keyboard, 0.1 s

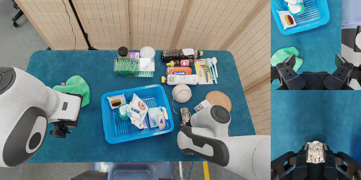R 298 839 110, 0 100 -1, -100 0 -1, 29. L -231 558 106, 2 100 0, -8 0 -100, 85. Camera 875, 1 93 37, 100 -1 0

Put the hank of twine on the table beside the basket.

R> x29
